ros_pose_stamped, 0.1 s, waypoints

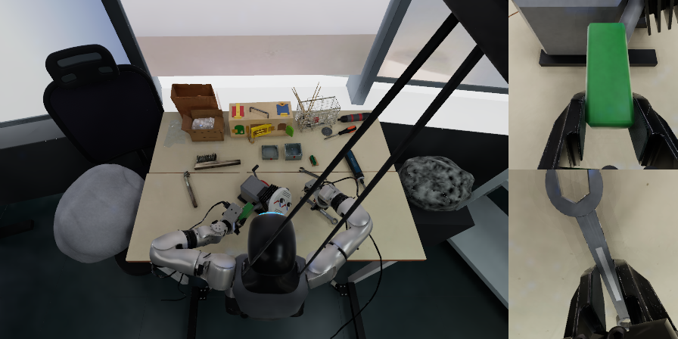R 302 -207 42, 13 5 -99, 77 -63 6, 14. L 237 103 77, 61 -48 -63, -62 -79 0, 30. Camera -153 33 1061, 53 2 -85, 3 -100 -1
right_pose: {position: {x: 0.3019, y: -0.2068, z: 0.0417}, orientation: {x: 0.900, y: 0.430, z: 0.068, w: 0.003}}
right_gripper: {position: 0.0138}
left_pose: {position: {x: 0.2373, y: 0.1033, z: 0.0775}, orientation: {x: 0.852, y: -0.294, z: 0.408, w: 0.143}}
left_gripper: {position: 0.0301}

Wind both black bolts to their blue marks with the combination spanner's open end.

right_pose: {position: {x: 0.3098, y: -0.2110, z: 0.0275}, orientation: {x: 0.937, y: 0.349, z: -0.022, w: 0.008}}
right_gripper: {position: 0.0000}
left_pose: {position: {x: 0.2378, y: 0.1029, z: 0.0777}, orientation: {x: 0.853, y: -0.292, z: 0.408, w: 0.145}}
left_gripper: {position: 0.0000}
